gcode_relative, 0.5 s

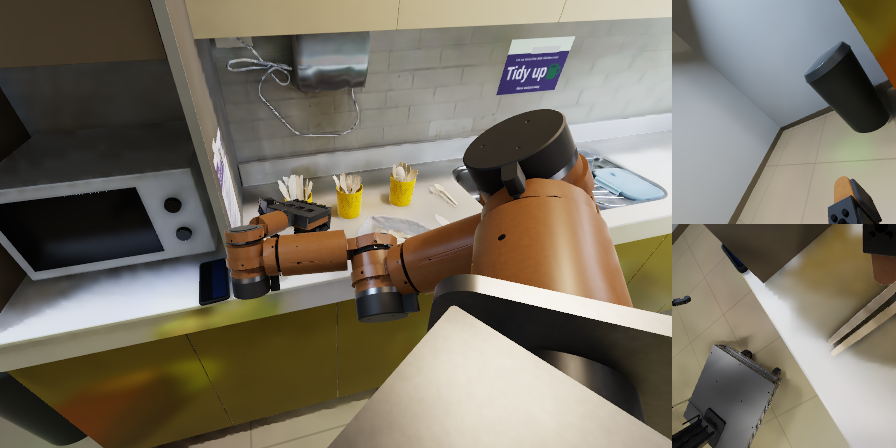R 688 -449 58, 12 32 -94, 30 89 34, 40, tips -96 -77 146, -96 -115 152, -71 -131 148, -37 -90 43, -19 -109 34. L 565 510 -243, 86 31 -41, 31 -95 -8, 151, tips -95 46 167, -183 208 116, -160 232 110, -37 90 43, -18 109 35. Base. Head -45 38. Camera 77 -41 686, 56 -55 -61, -71 -71 -1

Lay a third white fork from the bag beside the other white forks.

T1 G91 G1 X-4.3 Y4.3 Z4.1 A0.1 B0.2 C3.1 S40.1
